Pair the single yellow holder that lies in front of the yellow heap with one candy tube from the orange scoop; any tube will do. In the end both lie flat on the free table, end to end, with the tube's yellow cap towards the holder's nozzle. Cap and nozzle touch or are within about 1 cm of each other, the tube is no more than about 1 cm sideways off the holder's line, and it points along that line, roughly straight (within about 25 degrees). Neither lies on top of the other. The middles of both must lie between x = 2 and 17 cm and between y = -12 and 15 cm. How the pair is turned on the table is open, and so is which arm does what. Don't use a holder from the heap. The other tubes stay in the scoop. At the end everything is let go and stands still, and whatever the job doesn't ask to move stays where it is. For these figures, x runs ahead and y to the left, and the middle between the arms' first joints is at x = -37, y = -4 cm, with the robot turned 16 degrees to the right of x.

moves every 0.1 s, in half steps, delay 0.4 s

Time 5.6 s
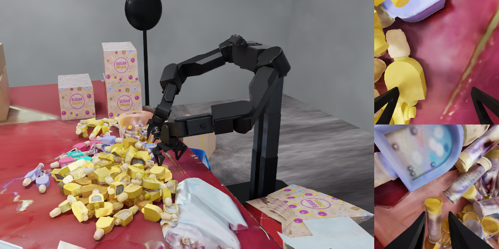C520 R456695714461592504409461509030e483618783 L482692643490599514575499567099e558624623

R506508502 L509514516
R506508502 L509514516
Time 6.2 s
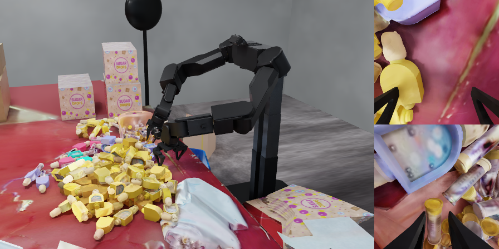C520 R456695714461592504409461509030e483618783 L482693644489598514575499566099e559625623

R506506502501500498493 L507512509501502498480
R504506501500500500494 L506512508501500498494
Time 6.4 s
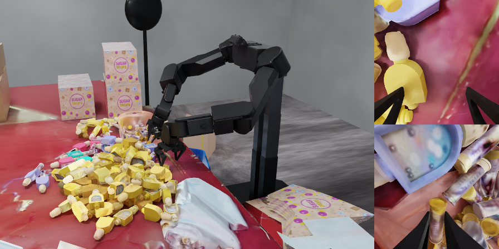C520 R456695714461592504409461509018e483618783 L482693645489598514575499566074e559625623

R504506501 L506512506
R506506502 L508512507
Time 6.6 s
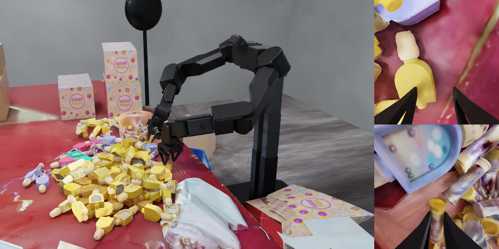C520 R456695714461592504409460509017e483618783 L482693645489598514575499566042e559625623

R506506502 L508512507
R508502503 L512502508
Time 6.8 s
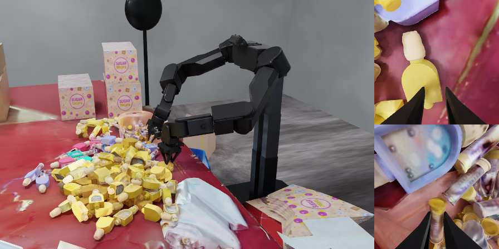C520 R456695714461592504409460509017e483618783 L482693645489598514575499566028e559625623

R508500503 L518494510
R513488500e496484501 L514482507
